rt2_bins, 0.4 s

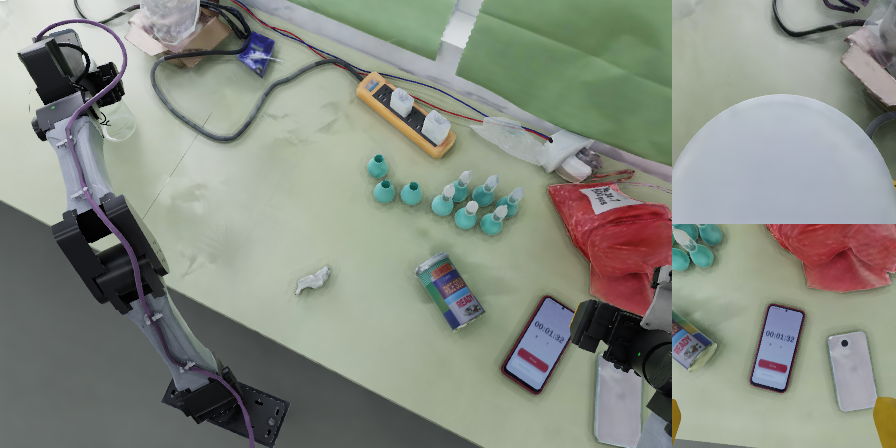R 279 -273 292, 45 3 -89, 1 -100 -2, 93. L 417 669 152, 57 49 -66, 64 -77 -2, 74. Camera 36 39 1049, 31 12 -94, 36 -93 0

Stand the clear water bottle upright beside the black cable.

0 128 128 128 128 128 128 0 129 130 107 127 128 129 165
